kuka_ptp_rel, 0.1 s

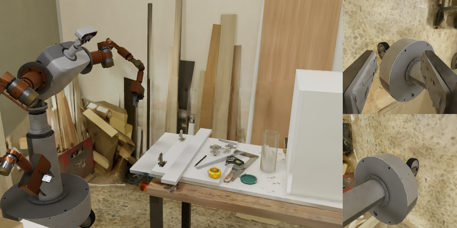R joints 96 -64 -39 -119 82 99 0, 395 -476 -2, 6 57 -82, 2 -82 -57, 84. L joints 116 45 -126 -124 -97 54 1, 402 545 59, 5 -62 -78, -1 -78 62, 29. Base. Camera 1371 -1703 877, -28 90 -34, 95 30 0

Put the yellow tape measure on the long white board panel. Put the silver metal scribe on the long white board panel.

R: PTP_REL {A1 -0.86, A2 1.75, A3 3.26, A4 -0.07, A5 4.11, A6 1.87, A7 1.39}
L: PTP_REL {A1 0.98, A2 0.33, A3 -5.68, A4 1.80, A5 -4.91, A6 5.19, A7 1.93}
L: GRIP(28.2)
